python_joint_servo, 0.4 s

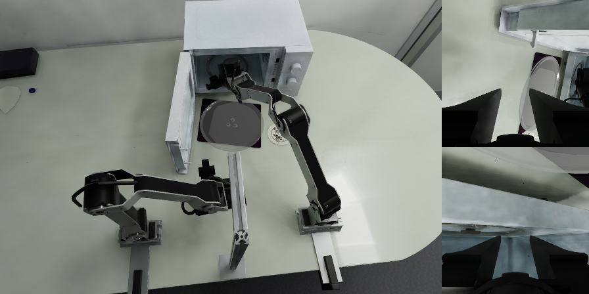R joints 25 146 108 9 0 0, 613 -3 64, 78 37 -50, -42 91 0, 43. L joints -83 91 44 -39 -49 4, 161 58 87, 75 4 -66, 66 6 75, 36. Camera -187 34 916, 47 -3 -88, -8 -100 -1
right.servo_j([0.435, 2.553, 1.885, 0.157, -0.003, 0.000])
right.gripper.move(0.043)
left.servo_j([-1.455, 1.596, 0.771, -0.685, -0.850, 0.069])
left.gripper.move(0.036)

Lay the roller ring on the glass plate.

right.servo_j([0.434, 2.623, 1.950, 0.153, -0.005, 0.005])
right.gripper.move(0.026)
